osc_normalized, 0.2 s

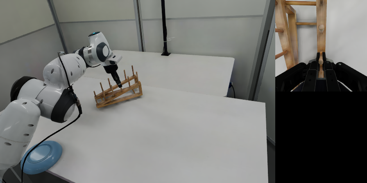R 797 72 128, 17 -13 -98, -67 -74 -2, 9. Camera -11 -626 736, 69 49 -54, 50 -85 -13

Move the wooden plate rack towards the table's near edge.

[0.000, 0.000, 0.000, 0.000, 0.000, 0.000, 1.00]
